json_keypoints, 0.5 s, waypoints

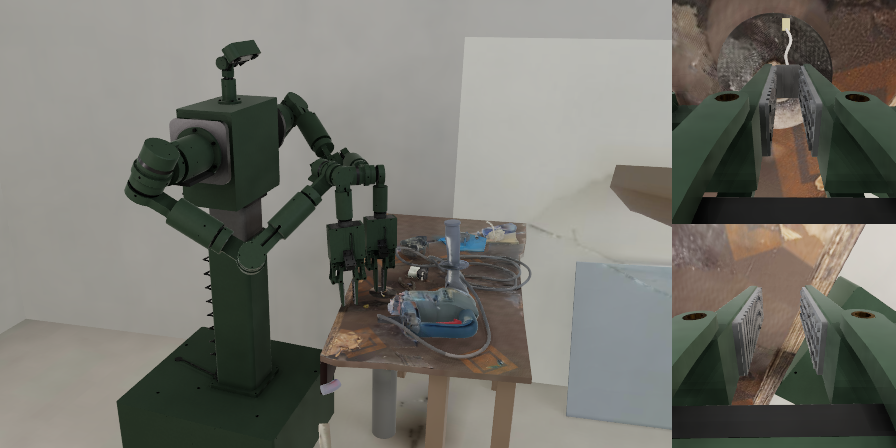R 450 -215 78, 5 4 -100, -85 -53 -6, 25. L 475 4 24, 3 -5 -100, -84 -53 -1, 14. Camera 943 -1678 857, -32 88 -34, 94 34 0
{"right": {"points": [445.0, -219.0, 198.3, 469.6, -202.7, 79.8, 431.2, -226.8, 77.2]}, "left": {"points": [470.7, 9.3, 143.8, 460.3, -5.4, 23.9, 489.5, 13.0, 24.0]}}

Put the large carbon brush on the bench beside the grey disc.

{"right": {"points": [445.0, -219.0, 198.3, 470.2, -202.3, 79.9, 430.6, -227.2, 77.2]}, "left": {"points": [471.6, 9.6, 165.9, 463.5, -3.7, 46.0, 488.4, 12.0, 46.2]}}
